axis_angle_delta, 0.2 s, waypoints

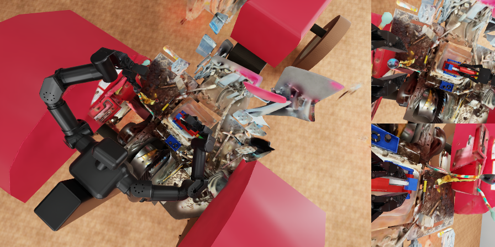R 503 -121 233, 0 68 -73, 99 9 8, 30. L 467 173 488, 4 -25 -97, -96 -28 3, 52. Camera 324 -289 1586, 12 10 -99, 66 -76 0

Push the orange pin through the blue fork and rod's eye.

right position: 1.2 -1.3 0.8; rotation: -0.55 -0.40 0.73 8.9; gripper: 2.8
left gripper: 5.3
